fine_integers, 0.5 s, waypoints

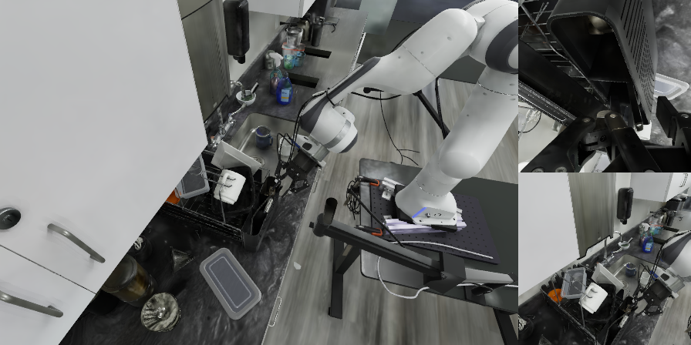R 532 158 338, 48 56 -67, -86 44 -25, 39. Camera 479 675 1067, 15 -62 -77, -97 -24 0
53188,15780,33796,-13148,19115,2669,3888

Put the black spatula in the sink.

53542,16064,33558,-13190,19067,2660,3814
